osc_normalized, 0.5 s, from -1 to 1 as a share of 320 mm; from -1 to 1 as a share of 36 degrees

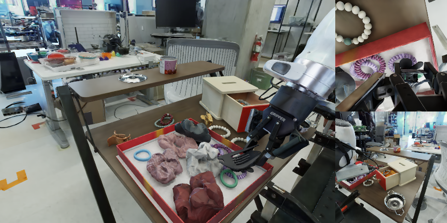R 427 51 53, 14 42 -90, -94 34 1, 40. Camera 278 428 336, 69 -55 -46, -61 -79 4

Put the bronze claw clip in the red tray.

[-0.002, 0.000, 0.000, -0.006, 0.003, 0.004, -0.28]
